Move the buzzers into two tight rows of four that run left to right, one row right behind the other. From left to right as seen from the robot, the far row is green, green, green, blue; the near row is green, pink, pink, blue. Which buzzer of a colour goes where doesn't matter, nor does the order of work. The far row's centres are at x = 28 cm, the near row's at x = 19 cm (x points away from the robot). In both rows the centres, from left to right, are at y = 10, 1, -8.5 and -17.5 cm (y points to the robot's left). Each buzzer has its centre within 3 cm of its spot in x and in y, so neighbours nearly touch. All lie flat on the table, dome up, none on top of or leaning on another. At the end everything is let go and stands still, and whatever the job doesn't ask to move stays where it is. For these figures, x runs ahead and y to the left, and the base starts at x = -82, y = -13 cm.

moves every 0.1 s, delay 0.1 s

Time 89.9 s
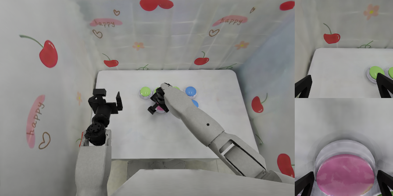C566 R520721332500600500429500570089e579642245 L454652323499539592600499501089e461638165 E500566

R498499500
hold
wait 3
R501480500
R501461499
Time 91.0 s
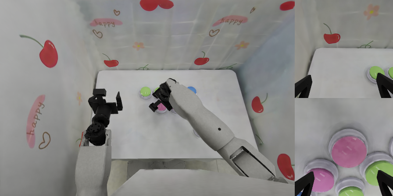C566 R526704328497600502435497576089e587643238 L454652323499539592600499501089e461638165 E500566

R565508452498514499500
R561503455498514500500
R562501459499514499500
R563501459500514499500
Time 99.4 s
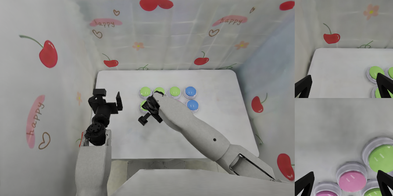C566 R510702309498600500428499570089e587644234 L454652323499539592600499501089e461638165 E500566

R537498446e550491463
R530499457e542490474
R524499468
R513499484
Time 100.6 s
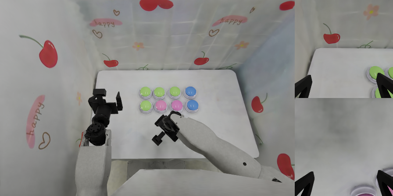C566 R525701288500600500428500570089e607641218 L454652323499539592600499501089e461638165 E500566

hold
hold
hold
hold
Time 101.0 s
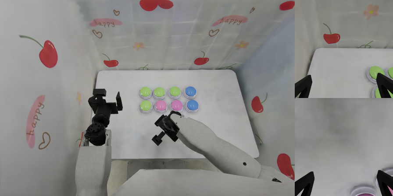C566 R525701289500600500428500570089e607641219 L454652323499539592600499501089e461638165 E500566

hold
hold
hold
hold
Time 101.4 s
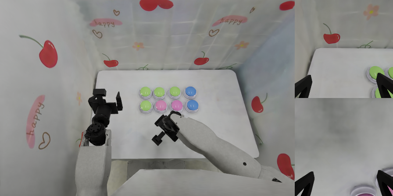C566 R525701289500600500428500570089e607641219 L454652323499539592600499501089e461638165 E500566

done
